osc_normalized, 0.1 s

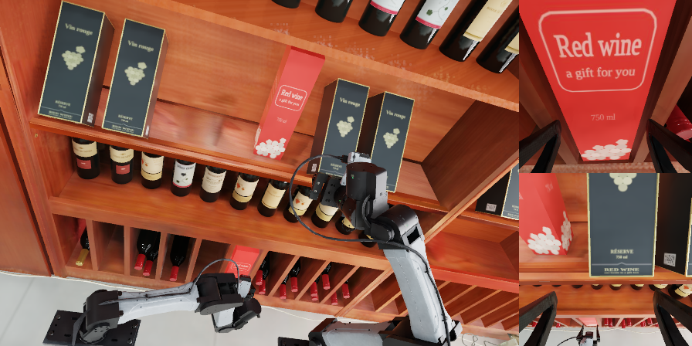R 268 -202 801, 90 1 -43, 1 -100 1, 97. L 316 -104 137, 98 0 -21, -1 -100 -2, 86. Camera -303 130 1324, 71 -18 -68, 2 -96 27

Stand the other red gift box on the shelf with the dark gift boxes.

[0.000, 0.000, 0.000, 0.000, 0.000, 0.000, -0.99, 0.009, 0.000, 0.001, 0.000, 0.000, 0.000, -0.74]
